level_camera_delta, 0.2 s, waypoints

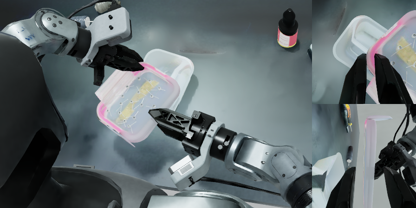R -141 601 222, -89 4 46, 1 -99 10, 32. L -178 604 328, 64 77 -2, 9 -9 -99, 10. Camera 715, -22 90 37, 97 23 0

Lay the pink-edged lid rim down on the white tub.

R500500500501499500468 L500500500500500500490
